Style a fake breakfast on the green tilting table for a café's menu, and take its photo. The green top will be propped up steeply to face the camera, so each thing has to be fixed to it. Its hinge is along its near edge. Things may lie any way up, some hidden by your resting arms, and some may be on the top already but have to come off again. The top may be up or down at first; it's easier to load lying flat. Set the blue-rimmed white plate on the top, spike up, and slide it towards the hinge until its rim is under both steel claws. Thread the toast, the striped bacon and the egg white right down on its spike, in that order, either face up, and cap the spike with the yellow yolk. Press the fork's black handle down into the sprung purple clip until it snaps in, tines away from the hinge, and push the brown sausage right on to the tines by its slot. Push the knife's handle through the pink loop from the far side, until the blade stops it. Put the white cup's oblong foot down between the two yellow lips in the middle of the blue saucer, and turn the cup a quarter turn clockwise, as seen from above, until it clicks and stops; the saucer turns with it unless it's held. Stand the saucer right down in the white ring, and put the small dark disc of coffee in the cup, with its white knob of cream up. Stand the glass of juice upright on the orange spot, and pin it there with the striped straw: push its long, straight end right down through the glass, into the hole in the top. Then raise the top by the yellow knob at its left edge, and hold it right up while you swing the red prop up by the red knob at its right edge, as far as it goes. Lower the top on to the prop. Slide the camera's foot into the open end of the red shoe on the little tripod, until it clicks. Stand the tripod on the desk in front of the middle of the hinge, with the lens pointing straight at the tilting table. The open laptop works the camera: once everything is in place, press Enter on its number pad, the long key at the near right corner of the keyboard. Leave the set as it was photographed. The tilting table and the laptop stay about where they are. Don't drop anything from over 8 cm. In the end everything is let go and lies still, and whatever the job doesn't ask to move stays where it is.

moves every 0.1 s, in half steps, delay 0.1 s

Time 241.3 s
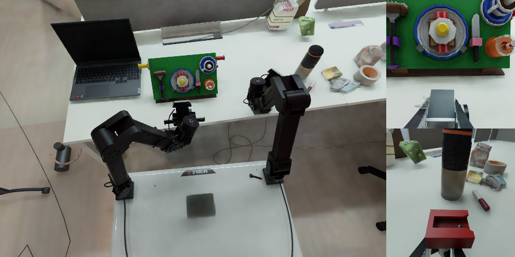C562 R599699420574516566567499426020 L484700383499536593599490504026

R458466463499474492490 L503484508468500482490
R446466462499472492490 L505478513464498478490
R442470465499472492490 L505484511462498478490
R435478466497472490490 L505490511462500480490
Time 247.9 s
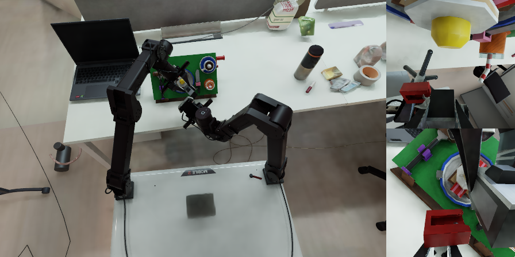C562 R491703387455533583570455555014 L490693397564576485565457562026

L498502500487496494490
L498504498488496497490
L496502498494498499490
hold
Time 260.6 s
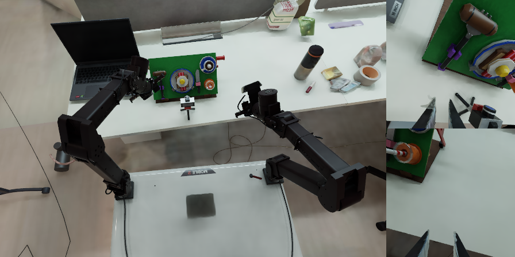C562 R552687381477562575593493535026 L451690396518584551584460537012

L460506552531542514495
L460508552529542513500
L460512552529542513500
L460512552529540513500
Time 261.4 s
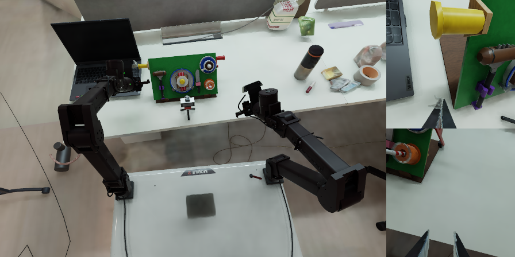C562 R552686381477561575593493535026 L433698416533571562594470484000

L462506564531538514500
L464506564529536513500
L473504555523530511500
L481502546519526506500
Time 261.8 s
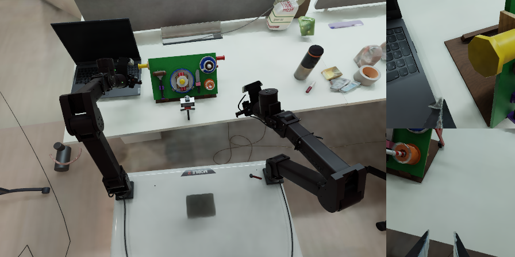C562 R552686381477561575593493535026 L425702428540565564591481463000

L490498535516520504500
L493498525514516504500
L491498523512514503500
L493498525512512501500
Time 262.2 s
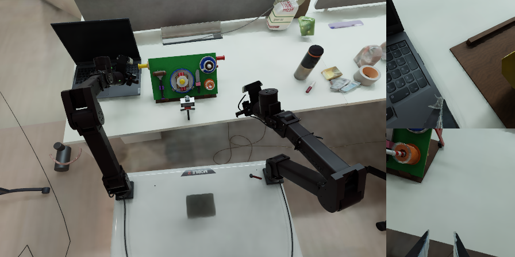C562 R552686381477561575593493535026 L424703434544563564587486453000

L495498524510512501500
L493498525510512501500
L493498523510512503500
L495502522510512503500
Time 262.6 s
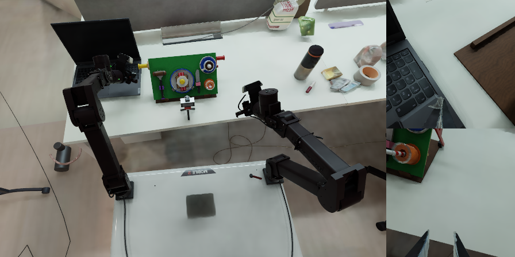C562 R552686381477561575593493535026 L422705438547561564585489449000

L495502524510512501500
L497502524508510501500
L497500522508510501500
L497500524508510501500
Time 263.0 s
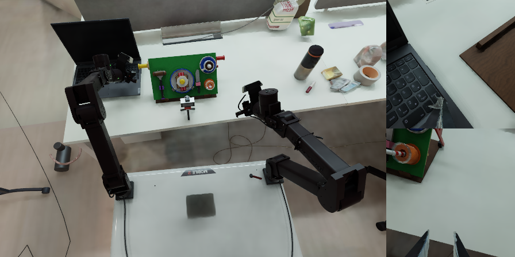C562 R552686381477561575593493535026 L421707443548560564583492445000

L499502524508510501500
L499504522508510501500
L500502520508510499500
L500498516508508499500
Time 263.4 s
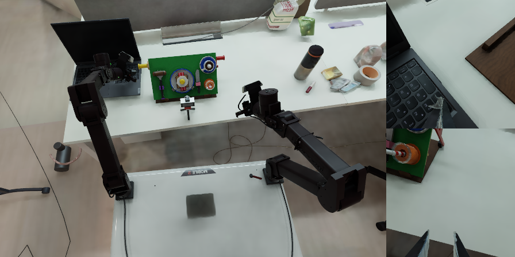C562 R552686381477561575593493535026 L421710447550559563581495441000

L502496514506508499500
L500496516508508501500
L502498514506508499500
L502500514506506499500
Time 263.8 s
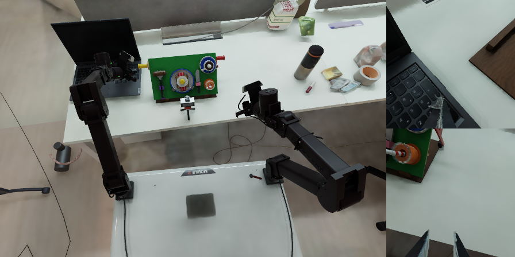C562 R552686381477561575593493535026 L421711450551559563579496439000

L503496510506506499500
L501492506506504499500
L504488504506504499500
L504488504506504499500
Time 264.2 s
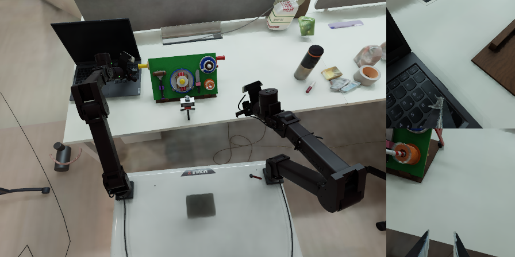C562 R552686381477561575593493535026 L421712450551559563579497439000

L504488504504504498500
L504488504504504498500
L502492502
hold
hold
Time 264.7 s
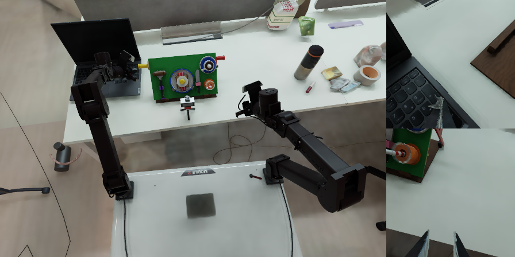C562 R552686381477561575593493535026 L421711451553557563578497437000

hold
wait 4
L499504492
L500510484
L500510480
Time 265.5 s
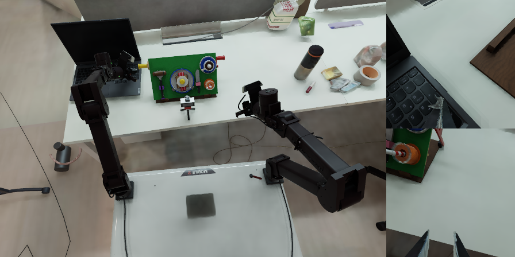C562 R552686381477561575593493535026 L421713449553558562578496437000

L500498486506502501500
L499496490508502501500
L499502492
L498506496
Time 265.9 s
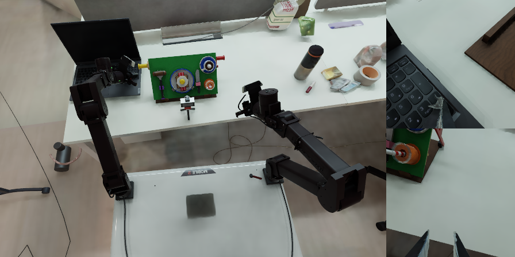C562 R552686381477561575593493535026 L421716446554557562577496436000

L498504500
L498508500
L498514500
L498518500
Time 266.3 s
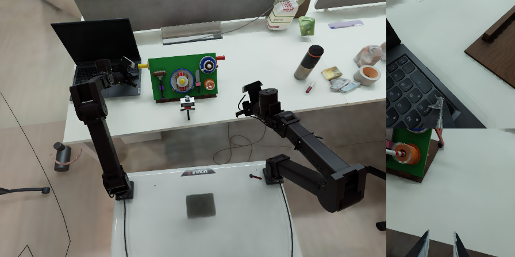C562 R552686381477561575593493535026 L421716447554555563577498436000

L498524498
L498522496
L498520496
L497520494494496501500
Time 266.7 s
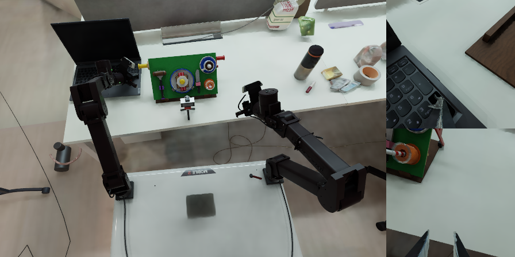C562 R552686381477561575593493535026 L421716447555554564576499435000

L497520494494496501500
L497520494494496503500
L497520494494496503500
L497520494494496503500
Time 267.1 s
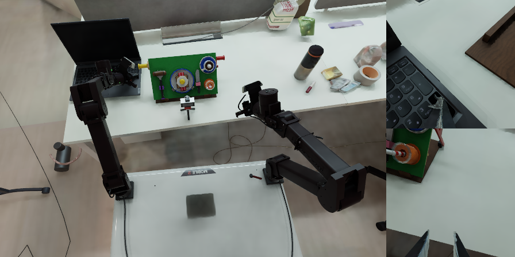C562 R552686381477561575593493535026 L422716447555553564576499435000

L499518494494498501500
L499500494492498501500
L497480494492496503500
L497452492494496501500
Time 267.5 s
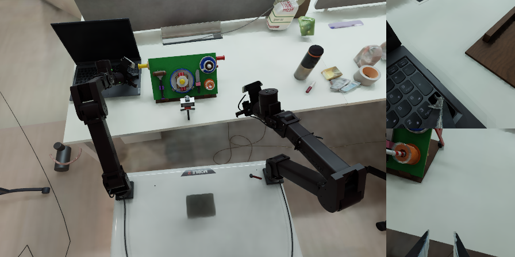C562 R552686381477561575593493535026 L421716447554556563577498436000

L498422496
L501410506506502499500
L503412508508502499500
L504444504506502499500
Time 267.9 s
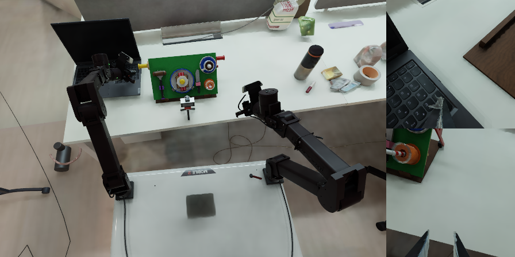C562 R552686381477561575593493535026 L420706446552559562578497437000

L504464502506502499500
L504470504508502499500
L503470506508502499500
L503470508508502499500
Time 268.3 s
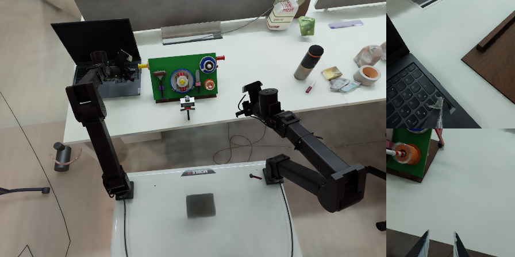C562 R552686381477561575593493535026 L421706445553559561578496437000

L503470508508502499500
L503474506508502499500
L504482504
L504492502
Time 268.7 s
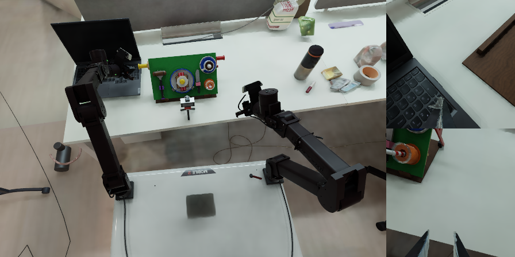C562 R552686381477561575593493535026 L421702446553557563578498437000

hold
hold
hold
hold
